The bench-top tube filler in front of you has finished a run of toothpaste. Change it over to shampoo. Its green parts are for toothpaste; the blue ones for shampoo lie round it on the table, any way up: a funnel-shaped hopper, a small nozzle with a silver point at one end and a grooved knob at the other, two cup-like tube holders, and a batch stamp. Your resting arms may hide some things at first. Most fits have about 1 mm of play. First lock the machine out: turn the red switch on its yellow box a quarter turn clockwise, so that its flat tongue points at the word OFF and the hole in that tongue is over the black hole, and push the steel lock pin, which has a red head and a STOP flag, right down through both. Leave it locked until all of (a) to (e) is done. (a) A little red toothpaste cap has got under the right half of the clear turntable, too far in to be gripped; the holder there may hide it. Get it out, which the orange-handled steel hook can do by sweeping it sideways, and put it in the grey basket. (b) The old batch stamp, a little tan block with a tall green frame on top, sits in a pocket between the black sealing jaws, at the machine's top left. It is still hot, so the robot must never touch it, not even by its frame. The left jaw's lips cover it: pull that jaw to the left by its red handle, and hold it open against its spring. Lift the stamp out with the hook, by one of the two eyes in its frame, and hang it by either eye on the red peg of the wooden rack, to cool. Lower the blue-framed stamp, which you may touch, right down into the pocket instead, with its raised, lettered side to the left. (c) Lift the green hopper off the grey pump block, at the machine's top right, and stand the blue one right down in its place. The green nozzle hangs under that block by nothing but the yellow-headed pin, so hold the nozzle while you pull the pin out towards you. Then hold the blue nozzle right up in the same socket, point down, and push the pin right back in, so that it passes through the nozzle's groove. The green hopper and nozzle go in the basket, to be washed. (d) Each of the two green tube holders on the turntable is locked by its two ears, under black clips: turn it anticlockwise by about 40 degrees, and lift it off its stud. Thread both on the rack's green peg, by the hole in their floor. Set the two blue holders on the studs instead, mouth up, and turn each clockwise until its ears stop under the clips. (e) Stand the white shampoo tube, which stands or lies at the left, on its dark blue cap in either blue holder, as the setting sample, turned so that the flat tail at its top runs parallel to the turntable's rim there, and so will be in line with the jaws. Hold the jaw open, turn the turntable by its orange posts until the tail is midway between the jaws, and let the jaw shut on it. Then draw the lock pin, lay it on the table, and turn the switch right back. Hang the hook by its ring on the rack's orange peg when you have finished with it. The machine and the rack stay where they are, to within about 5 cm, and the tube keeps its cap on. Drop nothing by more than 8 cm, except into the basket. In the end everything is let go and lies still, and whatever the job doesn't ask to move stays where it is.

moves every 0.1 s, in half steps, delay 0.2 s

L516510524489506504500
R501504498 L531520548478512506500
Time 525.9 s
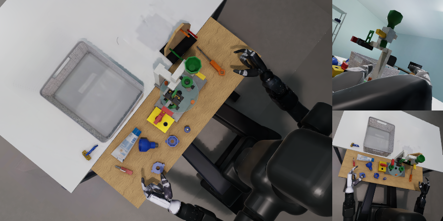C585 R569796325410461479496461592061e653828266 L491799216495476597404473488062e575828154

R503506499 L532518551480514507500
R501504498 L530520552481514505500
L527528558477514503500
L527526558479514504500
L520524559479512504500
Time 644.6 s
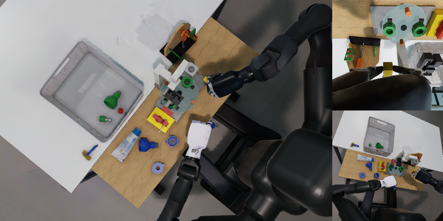C585 R540776301458586528442498419013e622745347 L546814265544583535512456589023e505808168

L507496509500490461500
L506496511500490461500
L504492515500490461500
L504492517500490461500
L503492519501488461500
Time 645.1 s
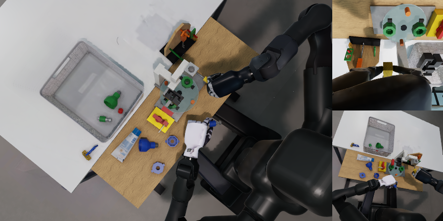C585 R540776301458586528442498419013e622745347 L547812268566565538490457590023e513815167

L504490521501488461500e551536509
L502488525502490460500e553536514
L502486527505490459500
L501488529504490460500
L500484530506490461500
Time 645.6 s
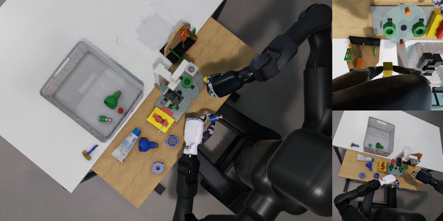C585 R540776301458586528442498419013e622745347 L547809273580539545469463588023e522822169

L497482533506490461500
L493482536507490459500
L490482539508490460500
L487480540510490461500
L484478541512492462500
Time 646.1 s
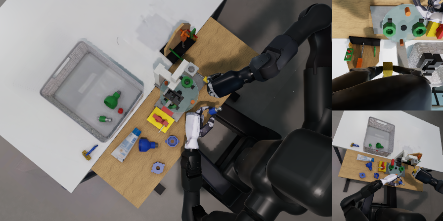C585 R540776301458586528442498419013e622745347 L546805280585508552452472583023e532827176

L482476542512492462500
L477476544512494462500
L474474545514494462500
L467476547516494463500
L465476546518494464500
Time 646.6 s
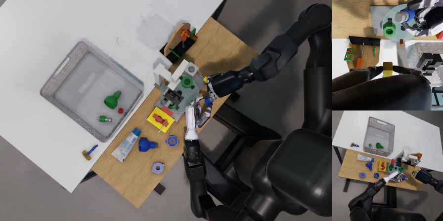C585 R540776301458586528442498419013e622745347 L541799290579475556440483578023e541830187

L460480546516496463500
L458480547516496463500
L459482543516496468500
L466486538516498474500
L473488532511500479500
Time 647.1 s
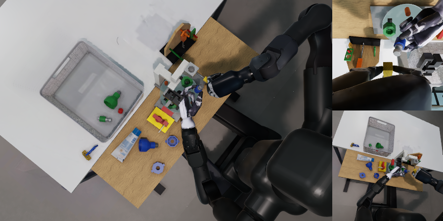C585 R540776301458586528442498419013e622745347 L530794300564444553432492573023e546830199

L485492520507500488500
L489494515506500492500
L485496515507500490500
L485496515505500489500
L490496513505500489500
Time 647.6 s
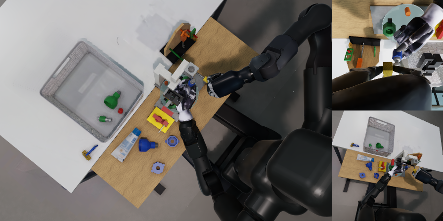C585 R540776301458586528442498419013e622745347 L525793305556433549431495572023e547828207

L493496512506500492500
L491496511506500492500
L488496512506500492500
L493496510503500493500
L499498506
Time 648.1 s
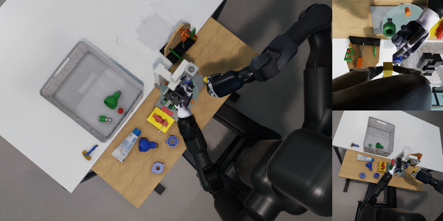C585 R540776301458586528442498419013e622745347 L521793307550427546431498572023e548826211

L501498503
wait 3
L510494511499504502500
L516488518497506503500
L515488515
L512486512
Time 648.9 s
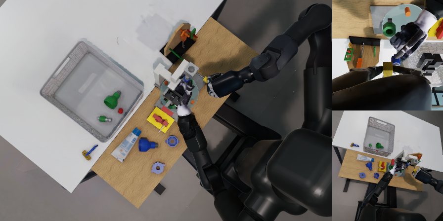C585 R540776301458586528442498419013e622745347 L522792309550427546432500573023e548825213

L512482512499504502500
L510480507
L504480502
L502482501
L500482500
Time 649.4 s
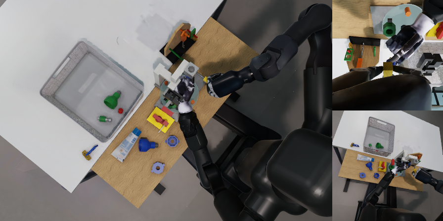C585 R540776301458586528442498419013e622745347 L524788311551427545433499575023e547825214

L501488498e485500494
L501496498e487500494
hold
hold
hold
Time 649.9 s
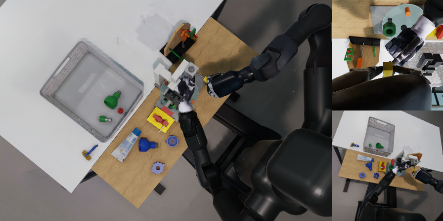C585 R540776301458586528442498419013e622745347 L524786311551427545434500575023e545824214

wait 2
L500492500
L498484499
L498478499
L498478499
L498486499
L498496499
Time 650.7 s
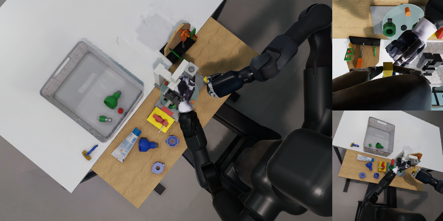C585 R540776301458586528442498419013e622745347 L524783311552427545434499575023e545824214

L498496499
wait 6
R492500503
R483500508
R479500513
R479500513
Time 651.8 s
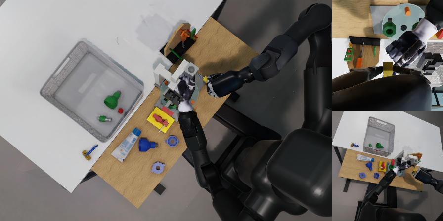C585 R539776302458586528441498419013e622745347 L524783311552428545434500575023e544824214

R486500507
R488500508
R488500508
R485500509
R485500509
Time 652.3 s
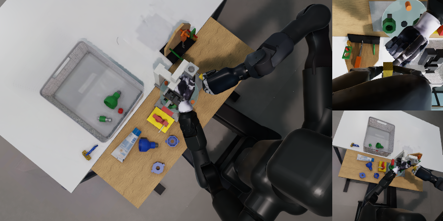C585 R536776304459587528441498419013e621745347 L524783311552428545434499575023e544824214

R485500509
R485500509
R491500505e498484499
R495500502e501484498
hold
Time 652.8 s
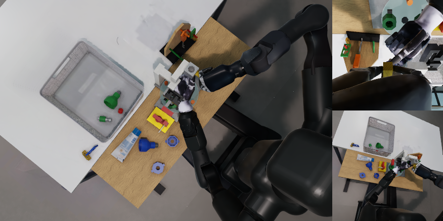C585 R533776306459587528442498419013e619745347 L524783311552428545434499575023e544824214

R497498501
hold
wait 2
R497498501499500502527 L500500500500498500525
R497498501499500502527 L500500500500498500525
R497500501500500500517 L502502501500500500512
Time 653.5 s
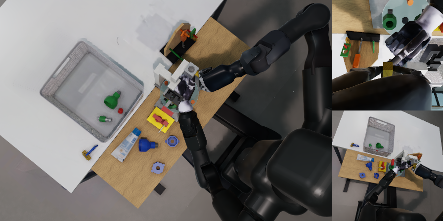C585 R533776306459587528442499419016e619743347 L523782311552427545434499575028e544824214

R501500498500500500505 L504508502
L504508502
L504506502
L502504501
R506478496 L504532500
R511458494 L506562501
R508460497 L503556503
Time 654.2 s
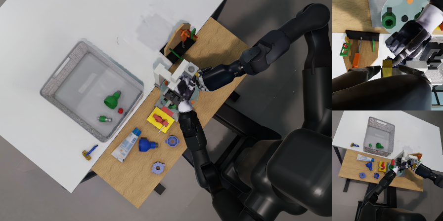C585 R533775306459587528441498419030e620742347 L523782310552427544433497574038e544824213

R507458499 L499536482482498507520
R510454498 L498520460471496516520
R507462499 L493522440467496521510
R501480503 L492528433466496523500
R501496503 L501532431466500524500
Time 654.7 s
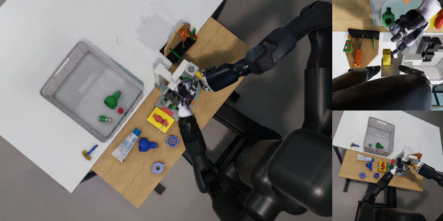C585 R535765305458586528442497419030e621737347 L524791306556439556432504573056e542826205

Re503482497 L506536431467502525500e440496402
Re506480496 L510542430468502528500e434488402
R501494503 L515546430468506528500
R500494500 L509532454479504517500
L509532454481504518500
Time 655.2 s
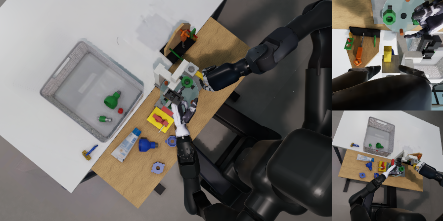C585 R535765305458586529442499419030e621735346 L526799290567469567432509573056e531826185

L517540446477506523500e441466431
L512534453481504518500e437462438
L509534449480506522500
L512532442478508525500
L508528456481506520500
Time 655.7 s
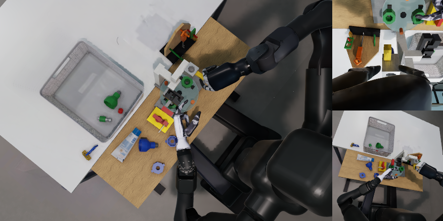C585 R535765305458586528442498419030e622734346 L529806279573490568433510574056e520820170

Re502486496 L502528451481506520500e442446453
Re502484496 L500530439478508525500e432430445
L495524452482506521500
L482518451482506521500
L477518438478508525500e444418454
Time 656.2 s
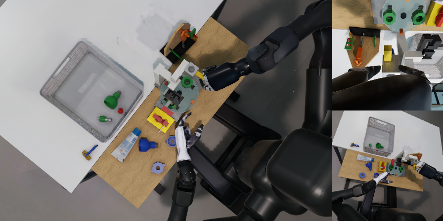C585 R535765305458586528441498419030e622732346 L531812267577513563436511576056e510809159

L476512450482506521500e446422464
L463506454483506519500
L455500448482508521500
L452500449482506521500e459406465
L443496456483504519500e460400472
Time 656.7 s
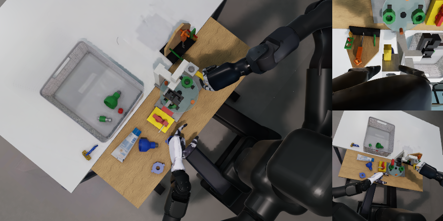C585 R535765305458586528441498419030e622732346 L525815255577534554440512579056e500794151

L433490458483506519500
Re502488496 L424488459484506521500
Re502486496 L443492471489502515500
L444492474490500513500e485432489
L437490470487502514500e485426489
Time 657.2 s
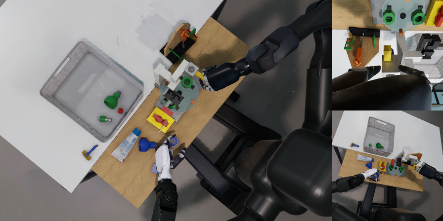C585 R535765305459587528441498419030e622731345 L512813246574550545442514580056e494775144

L421486466486502518500
L441486479492500514500
L443490482491500511500
L436492477489504510500
L420488474489502515500
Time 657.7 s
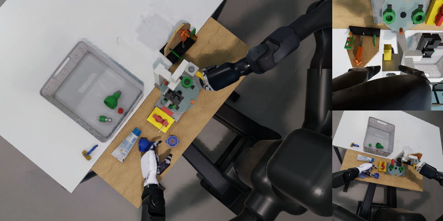C585 R535765305458586528441498419030e622730345 L501811240571559537444516581056e492763142

L443490482493498512500e496464500
L445490485492498509500e494466504
L435490483491502511500
L417486481491502516500
L442490488493500510500
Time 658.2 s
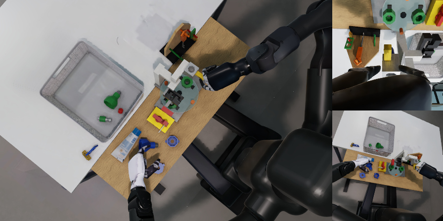C585 R535765305458586528441498419030e622730345 L486809236567568530445518582056e491757143

L445492491493498510500
Re502488496 L436496488491502511500
Re502488496 L420496487490502513500
L450496496494500508500
L451498498495500511500
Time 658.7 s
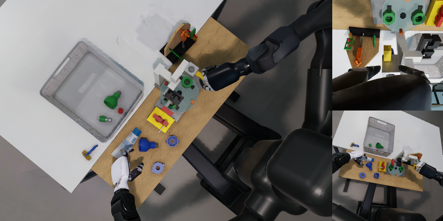C585 R535765305459587528441498419030e622729345 L470808232560577523445518581056e489754145

L439504495492502514500
L424504495491500516500
L451500498496500509500
L452506501496500509500
L438514497491500516500
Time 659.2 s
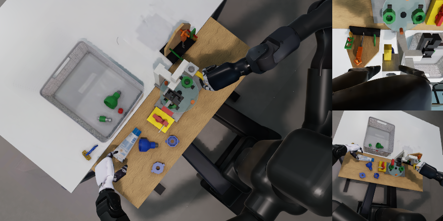C585 R535765305458586528441498419031e622729345 L456808231552583519443517581056e487754151

L426516501490500518500
L453508504495500511500
L454514506494498513500
L442524503494500519500
L431528507493500521500e492532544
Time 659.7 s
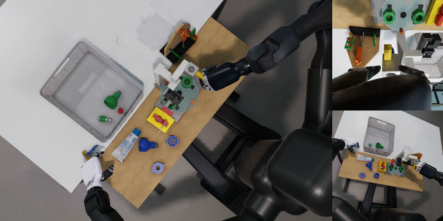C585 R535765305458586528441498419031e622729345 L443811230541590513443515580056e485756158

L456518507494498513500e495526531
L462522512499496513500
L451536507496498520500
L449540506494496519500
L467532505495498511500
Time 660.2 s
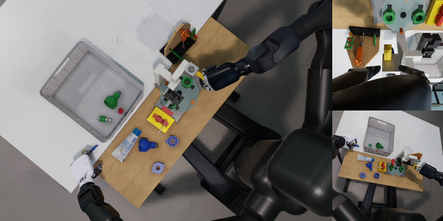C585 R535765305458586528441498419031e622729345 L429817231524597509440508579056e483761166

L475528507497498512500
Re502490496 L474526504497496512500
Re502488496 L480526502496496509500
L482522501496498509500
L485518500499498508500
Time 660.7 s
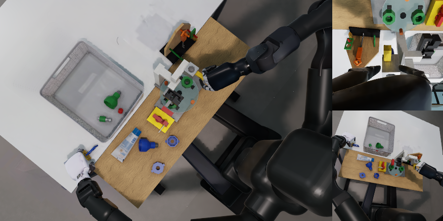C585 R535765305458586528441498419031e622728344 L422823232514599506438504578056e483765173

L487516499498498506500
L488516497498498506500
L489514500
L489514500498498506500
L490512498498498506500
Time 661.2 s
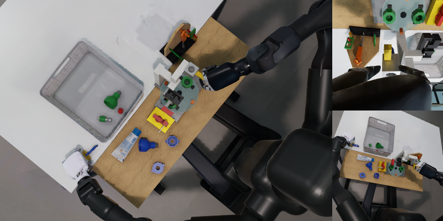C585 R535765305458586528441498419031e623727344 L418826233508600505437501577056e483767176

L496506500
L499504497
L499502497
L497502497
L498502495
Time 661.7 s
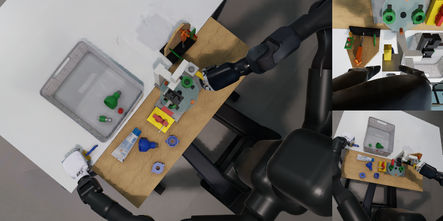C585 R535765305458586528441498419031e623727344 L417827233506600504436501577056e483768177

hold
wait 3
L501518503
L502534505
L505548504
L506550507
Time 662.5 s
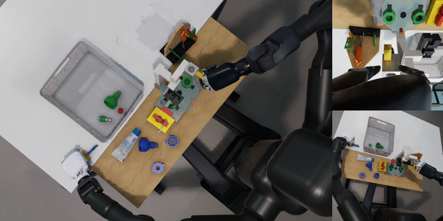C585 R535765305458586528441498419031e623727344 L417830233505600504436500576056e483770178

L505534504
L505516504
L503502503
L501500503500500500460
L500500500500500500460
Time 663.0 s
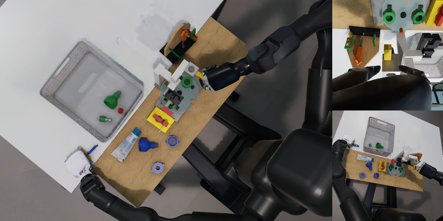C585 R535765305458586528441498419031e623727344 L417836233506600504436501577056e484774183

L500500500500500500460
L502500501500500500460
L502500501500500500460
L500482500
L496464498
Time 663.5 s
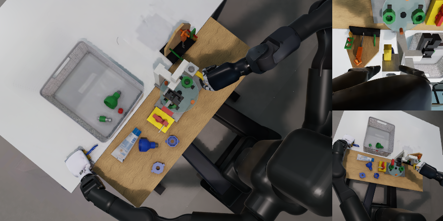C585 R535765305458586528441498419031e623727344 L418836234506600504436501577045e484773182

L494454498
L491448501
L493464501
L495478502
L497490501
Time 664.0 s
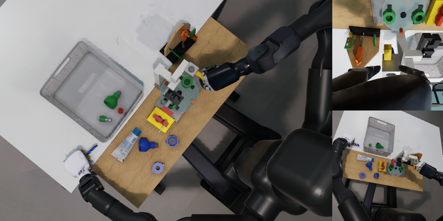C585 R535765305458586528441498419031e623727344 L418830233506600503436502577045e483770179

L497492501
L497492501
L497494501
L497494501
hold
hold
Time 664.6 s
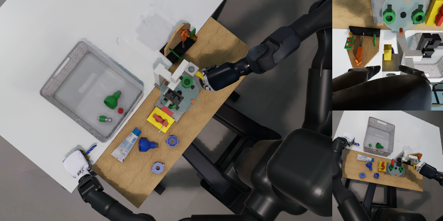C585 R535765305458586528441498419031e623727344 L417829233506600503436501577045e483769178

hold
hold
hold
R482504477506496507516 L517494492507496494490
R463508454512492512516 L532488486514496488490
R458516432514486513509 L539486475517496486490
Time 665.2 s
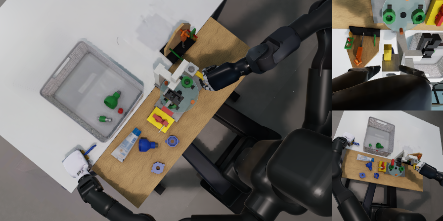C585 R534764305456584530441498419037e620728344 L418828234507600506435500576045e483769176

R468516443510486507500 L526494474511496490490
R467518445509488508500 L533494479510498491490
R456516446511490516500 L549492488514496488490
R451522431509486515500e410556487 L555490489517496486490
R468522449506490507500e434552491 L536496487511498490490
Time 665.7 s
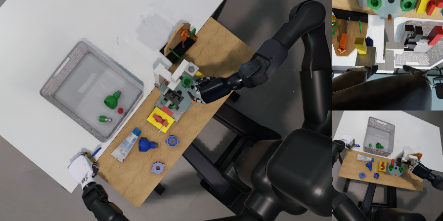C585 R524765293442573536448500415043e605731343 L428824231517597519432497574045e485767163

R468530449500492504500 L539498491510496491490
R456530451502496510500 L555494500514494488490
R447532440502496512500 L568494503515498485490
R465528454e440568476 L546500498511498490490
R469528450497500497500e437568469 L543500501510496491490
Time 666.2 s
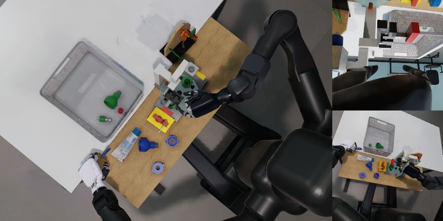C585 R513769282432564537452499413043e589741338 L440821231527591532429496570045e488767153

R463530445493508495500 L554498510514496488490
R457534429493506495500 L567496516517498486490
R469522441 L548502510511498490490
R468528447494500493500e451552457 L545504513510498491490e513520484
R460534452491502492500e453562453 L551498524516496489490
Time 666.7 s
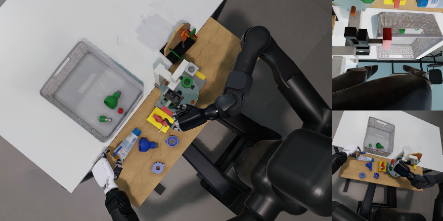C585 R505774271435567537448497414043e574753330 L452820234534584543427495568045e491768147

R455544443488502488500 L564496534520496485490
R471536455493502491500 L549504523512498488490
R470536459492500492500 L545502526511498490490
R460544461489498491500e475550461 L547494533516496487490
R454554460486500487500e478558456 L558490542519498486490
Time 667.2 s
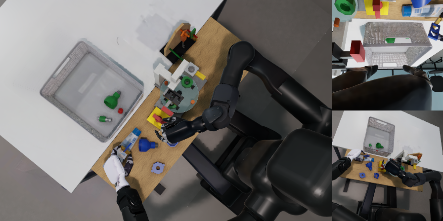C585 R497781262440572534446495416043e565762320 L462819239538575554423494563045e493772145

R470542469489500491500 L544496530513500490490
R489522480495498496500 L545494532516498489490
R498508490 L548486540519494486490
R499504497 L557486544520498485490e498518519
R499504497 L540492528511500490490e494502515
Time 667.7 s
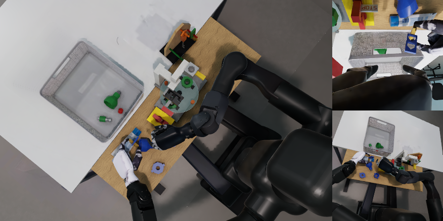C585 R490788256444577529446492416043e561769315 L472816248542562566419493559045e494777146

L530492522507500494490
L527486523509498495490
L531488524511500494490
L526490520509500493490
L521494516507498494490e490490513
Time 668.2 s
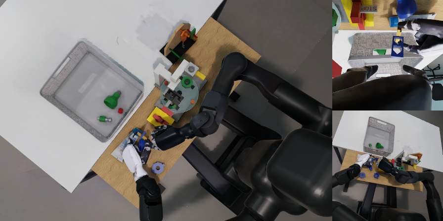C585 R490788256444578529446492416043e561769314 L479813254545553571418493557045e493779149

L518494514506498496490e487482514
L519494512505502498490
L512490512
L515492511505500498490
L515494511504500495490e490488513
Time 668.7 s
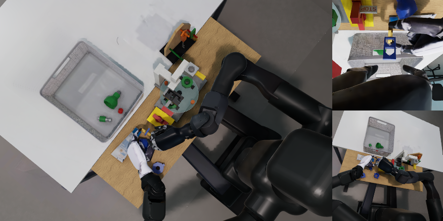C585 R490788256444578529446492416043e561769314 L483812256546549574417494555045e492779151

L512498507e491486511
L507498505
L501496503
hold
hold
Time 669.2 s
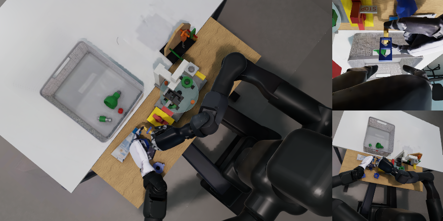C585 R490788256444578529446492416043e561769314 L485811258547546575417495555045e491778152

hold
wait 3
R495512507
R491522511501502498500
R490528513
R494520508
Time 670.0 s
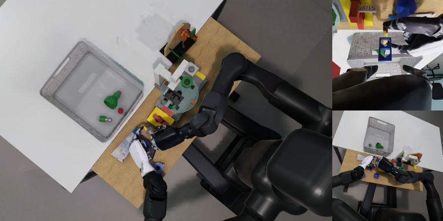C585 R489790257444577529446492416043e561770314 L485811258547546575417495555045e491778153

R493516506
R494514504
R493516506
R492516503
R492516503
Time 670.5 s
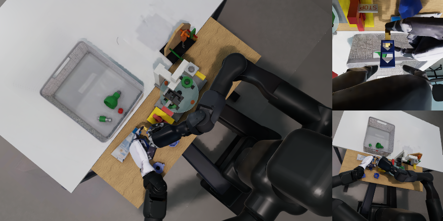C585 R487793259444578530445493417043e562772315 L485811258547546575417495555045e491778153

R495512502
R497508501
hold
R501502498500500500460
R501502498500500500460
